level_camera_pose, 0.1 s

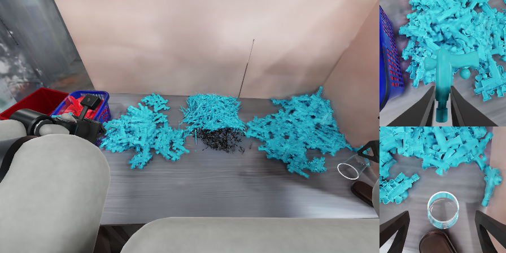R 612 512 378, -9 86 49, 99 0 17, 74. L -307 481 441, 19 76 62, 94 5 -35, 17. Base. Camera 642, 0 72 69, 100 0 0
R653628344491586549599500517074 L423620360519576562594505465017 B500500500

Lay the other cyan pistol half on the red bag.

R653628344491586549599501517074 L419617362507575566599505484000
